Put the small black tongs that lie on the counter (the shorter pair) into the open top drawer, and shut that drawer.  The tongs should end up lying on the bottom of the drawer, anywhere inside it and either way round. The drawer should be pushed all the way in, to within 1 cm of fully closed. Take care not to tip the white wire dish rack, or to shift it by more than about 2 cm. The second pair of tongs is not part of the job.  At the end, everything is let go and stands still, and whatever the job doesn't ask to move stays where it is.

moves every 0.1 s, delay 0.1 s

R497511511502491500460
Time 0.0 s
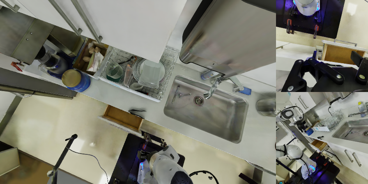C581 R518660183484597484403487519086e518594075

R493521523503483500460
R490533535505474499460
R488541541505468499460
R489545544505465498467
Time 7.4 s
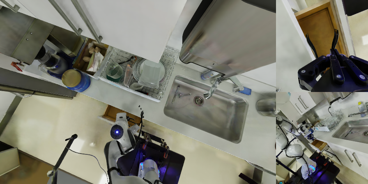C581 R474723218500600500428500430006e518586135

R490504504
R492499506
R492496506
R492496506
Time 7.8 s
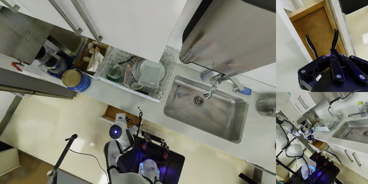C581 R473725218500600500427500431006e517586137

R493497505
R494499503
R496500500
hold
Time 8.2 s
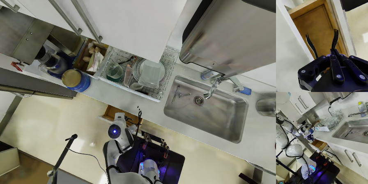C581 R471724220500600501427500431006e517586138

R501500498
R502499498
R503499499
R502499499
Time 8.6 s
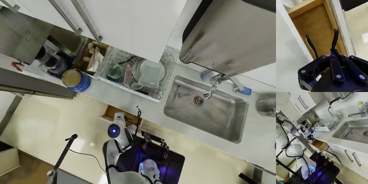C581 R471724220500600500427500431006e517587138

R502499500
hold
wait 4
R500514500500501500494
R501529500500502500494
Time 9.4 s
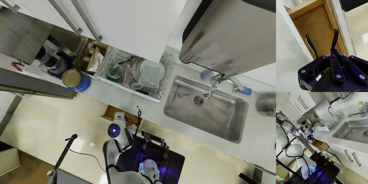C581 R472725220501600499427500431005e517587140

R500531500
R498542502501504501494
R497548503502505502494
R497547503502505502494
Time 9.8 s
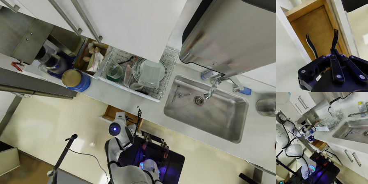C581 R472733220502600499425501433005e516589145

R497550503501509502494
R498551505501512502494
R497540506501511502494
R496542510502514502494
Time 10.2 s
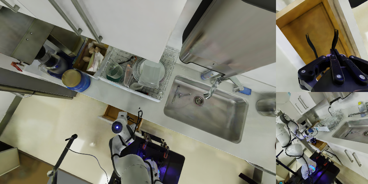C581 R474747220502600498419501442005e513595156

R496543512502518502494
R495535511502515502494
R495536509502514502494
R495535508502512502494
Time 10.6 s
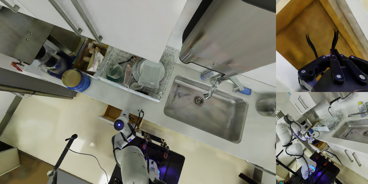C581 R474756222502600498412501453005e510600162

R496533508502512502494
R496526506502508502494
R496523506502507502494
R496520505502506502494
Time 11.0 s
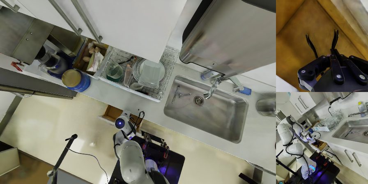C581 R474763223502600498408501462005e507605167

R496518504502506502494
R496517504501506502494
R496516503501505502494
R496515503502505503494
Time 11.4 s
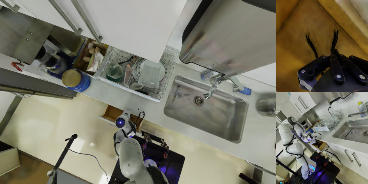C581 R474767223502600498406502467005e505608170

R496515503502505503494
R496515502502505502494
R496512502501504502494
R495508502501503502494
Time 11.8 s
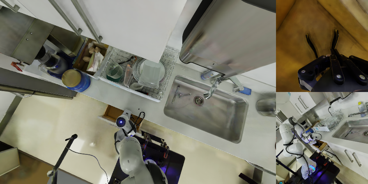C581 R475770224502600499405502469005e505609171

R495506502501502503494
R495504501501502503494
R496504500501502502516
R496504500501502502516
